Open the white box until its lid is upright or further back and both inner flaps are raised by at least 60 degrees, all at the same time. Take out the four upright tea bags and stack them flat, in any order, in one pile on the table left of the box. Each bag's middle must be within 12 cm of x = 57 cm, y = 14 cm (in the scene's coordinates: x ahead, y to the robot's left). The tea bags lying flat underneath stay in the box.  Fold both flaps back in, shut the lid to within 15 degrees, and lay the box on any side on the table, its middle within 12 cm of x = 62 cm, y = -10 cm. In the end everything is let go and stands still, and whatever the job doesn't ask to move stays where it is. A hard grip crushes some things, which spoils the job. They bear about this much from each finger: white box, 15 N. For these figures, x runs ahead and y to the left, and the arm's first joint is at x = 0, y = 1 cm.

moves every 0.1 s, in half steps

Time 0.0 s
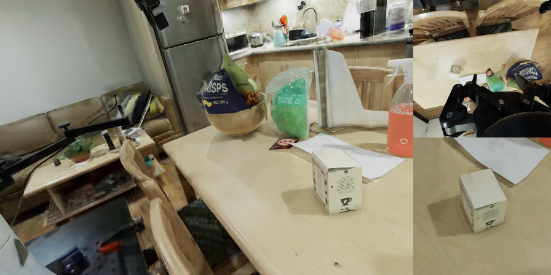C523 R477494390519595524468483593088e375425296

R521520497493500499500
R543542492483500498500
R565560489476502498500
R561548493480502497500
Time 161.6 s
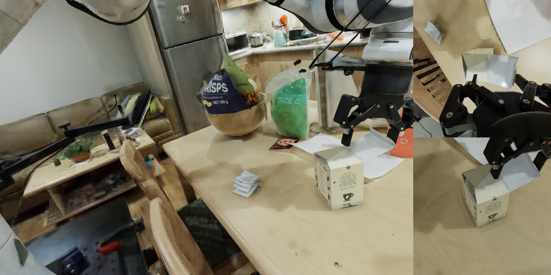C523 R568576364473596493596527500088e476475337

R499538523515498506500
R501532522515498506500
R504526523514498504500
R507520524515498503500
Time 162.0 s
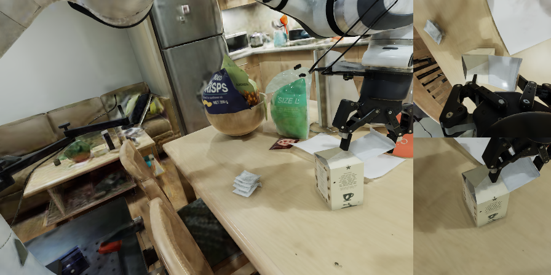C523 R567578363472596493596528500088e477476337

R507518524515498503500
R507518524515498503500
R507518524515498503500
R507518524515498503500
R507518524515498503500
R507516517513498502500
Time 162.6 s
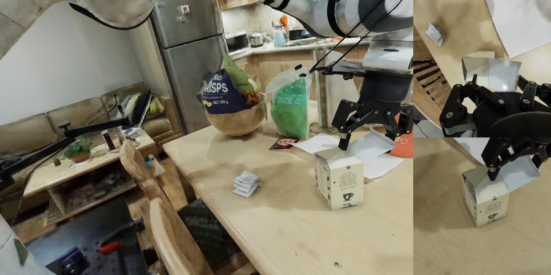C523 R567579365471596497596529501088e477477336

R506514510507498501500
R506508506
R504502507
R502500508
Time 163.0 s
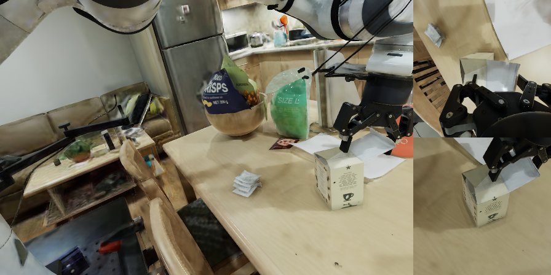C523 R568580366471596499596529502088e478479336

R501500506
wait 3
R490496503
R483490503
R478480501
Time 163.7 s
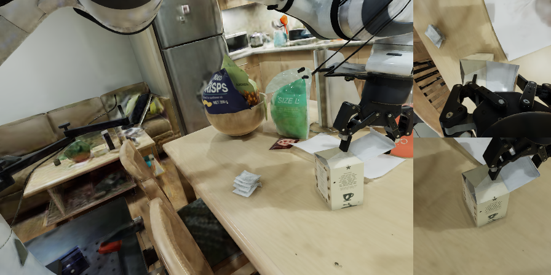C523 R568580367471596499596529502088e478479336

R473472501
R472464500
R471458498
R469456497
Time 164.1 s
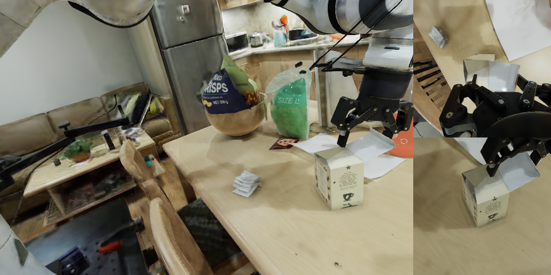C523 R567577367471596499596529503088e477476336

R468456495
R465458495
R465460495
R462462494
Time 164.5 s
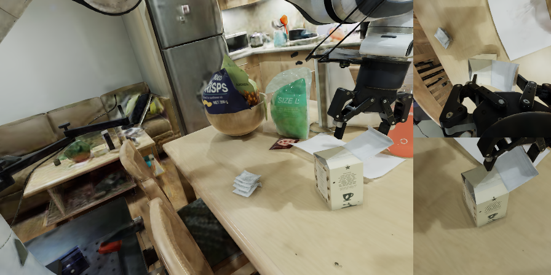C523 R565572368471596500596529503088e475471336

R459462493
R456464491
R453464490
R453466490
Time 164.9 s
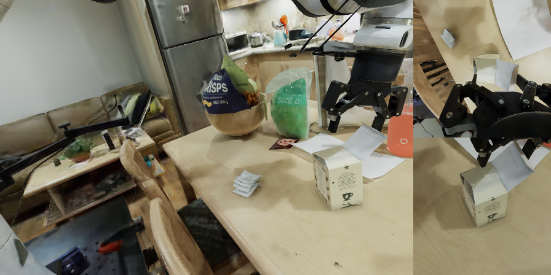C523 R562568368470595500595530503088e473467336

R453468490
R462476489
R469484490
R477492488
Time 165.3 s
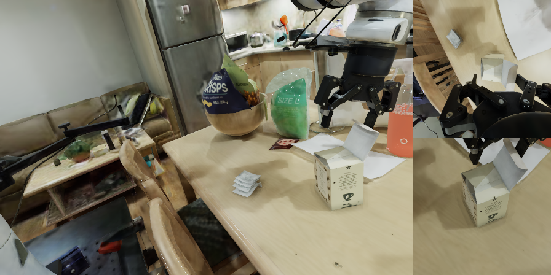C523 R559565368469595500595531503088e471462335

R482496489
R485498490
R488496491
R488496491
